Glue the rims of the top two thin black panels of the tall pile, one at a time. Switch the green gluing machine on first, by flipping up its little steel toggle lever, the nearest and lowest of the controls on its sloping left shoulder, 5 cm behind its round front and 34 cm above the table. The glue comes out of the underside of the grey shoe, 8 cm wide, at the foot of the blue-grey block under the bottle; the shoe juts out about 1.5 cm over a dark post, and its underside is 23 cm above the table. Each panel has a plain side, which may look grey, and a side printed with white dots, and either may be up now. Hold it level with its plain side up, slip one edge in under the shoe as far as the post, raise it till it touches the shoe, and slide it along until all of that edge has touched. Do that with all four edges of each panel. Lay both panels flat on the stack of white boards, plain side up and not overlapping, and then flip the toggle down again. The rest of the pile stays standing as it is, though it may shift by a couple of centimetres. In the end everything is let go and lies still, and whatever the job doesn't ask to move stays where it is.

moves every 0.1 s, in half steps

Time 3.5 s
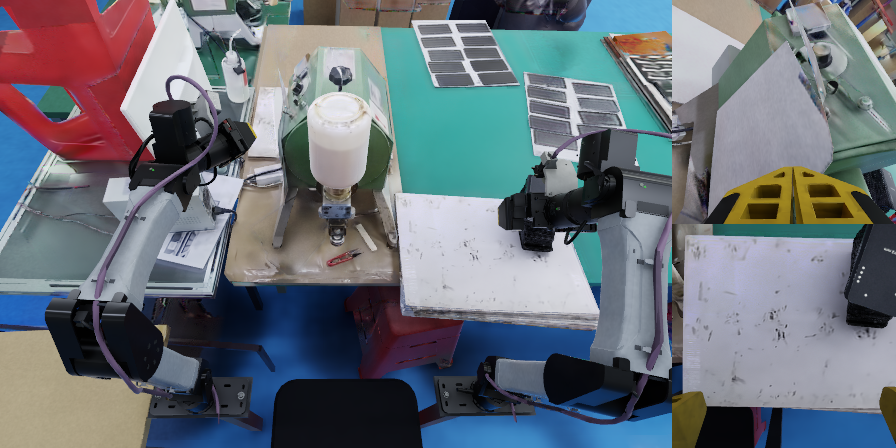C557 R598641348501589546600499500094 L461630394553532579569430482000

L514482525510498499500
L512478523510500499500
L514476523512500499500
L514474523512500499500
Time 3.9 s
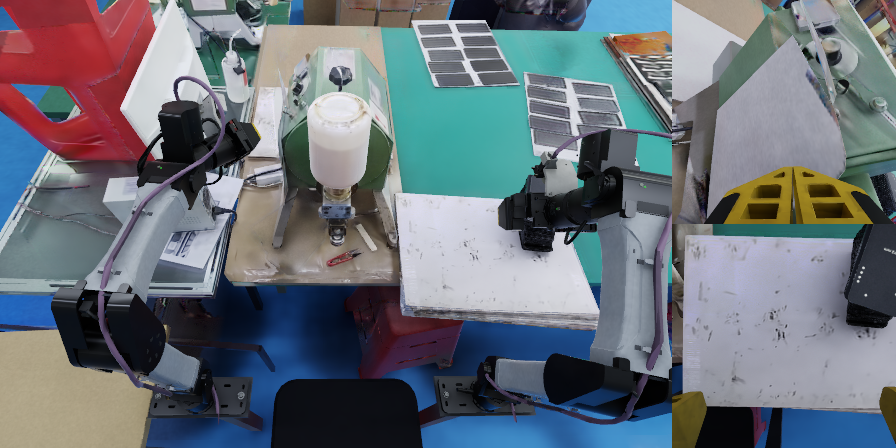C557 R598641348501589546600499500094 L463633396552533579570430483000

L510468519514500499500
L507464515514500499500
L505462512514500499500
L505462510514500499500
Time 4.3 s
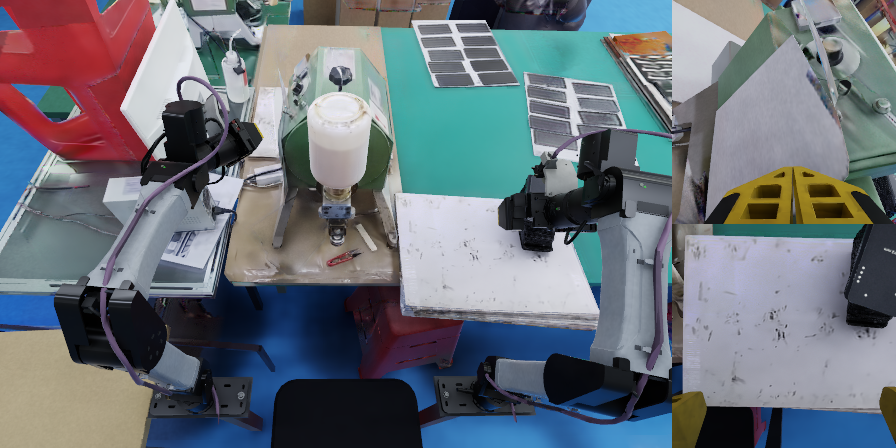C557 R598641348501589546600499500094 L463633397552533579570430483000

L505464510512500499500
L505464510512500499500
L503470508510500499500
L501482506506500499500
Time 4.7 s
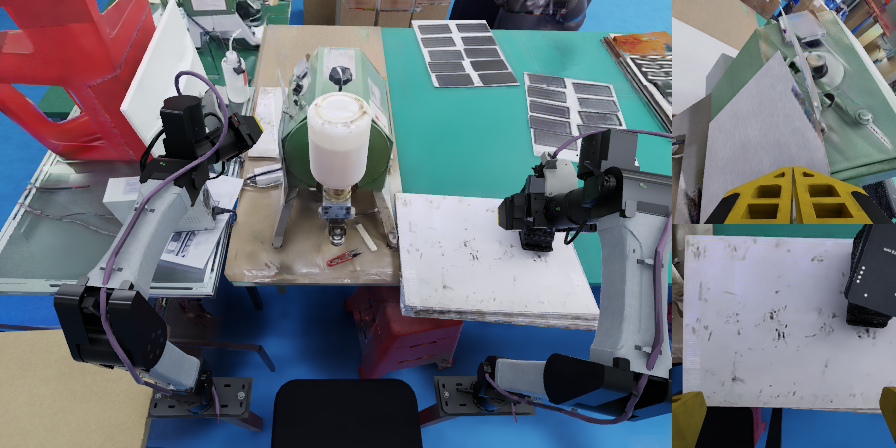C557 R598641348501589546600499500094 L464629398553529580569431479000

L502494502
hold
hold
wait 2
L514510521500502500500
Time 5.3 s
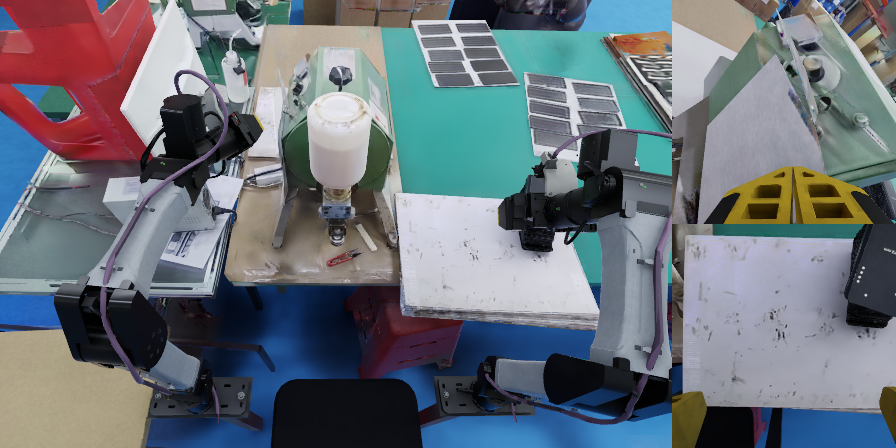C557 R598641348501589546600499500094 L464628399553528580569431479000

L531518541500506500500
L538524551
L536526549
L525514536
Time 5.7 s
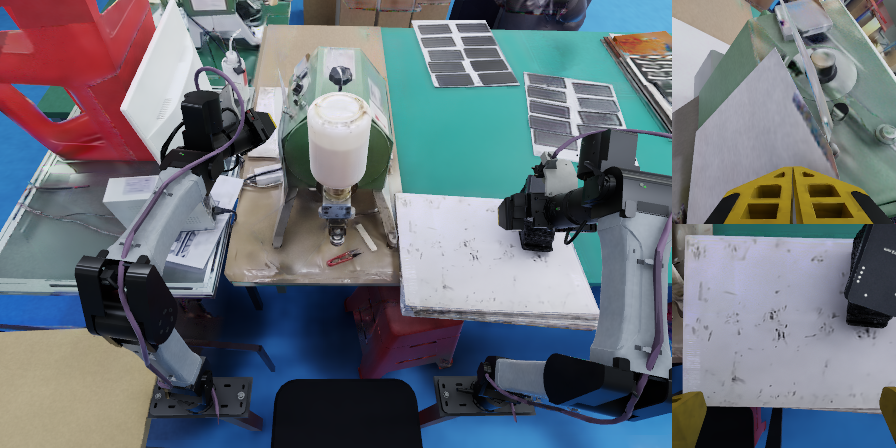C557 R598641348501589546600499500094 L470633406555530578569431478000

L518500530
L516496527
L516498527
L510502519
